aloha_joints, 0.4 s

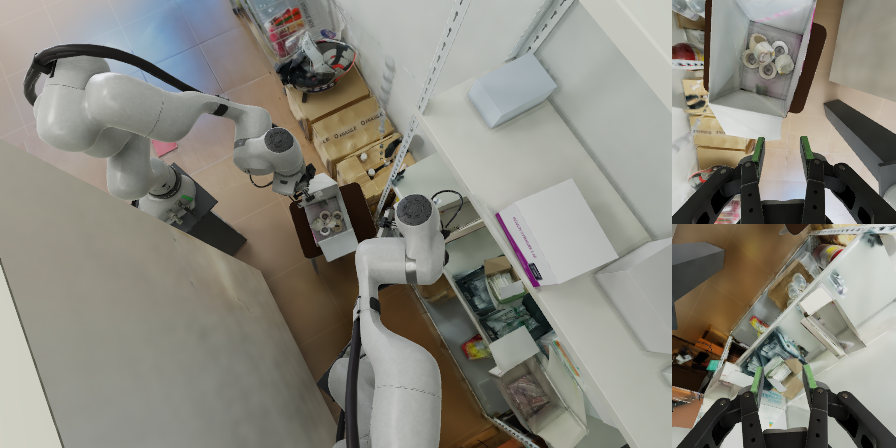R joints 31 -32 -1 -143 -19 111 -74, 370 -346 1116, 17 -25 -95, 92 39 6, 51. L joints -44 -3 -9 -141 -3 141 56, 290 86 950, 2 -6 -100, -97 26 -3, 46. Camera 73 -277 2141, 17 15 -97, 66 -75 -1
[-0.772, -0.060, -0.153, -2.459, -0.048, 2.456, 0.981, 0.51, 0.535, -0.552, -0.019, -2.488, -0.336, 1.931, -1.291, 0.57]

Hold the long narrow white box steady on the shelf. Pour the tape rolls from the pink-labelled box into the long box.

[-0.802, 0.136, -0.187, -2.254, 0.005, 2.365, 1.080, 0.43, 0.542, -0.407, -0.017, -2.525, -0.495, 2.165, -1.388, 0.51]
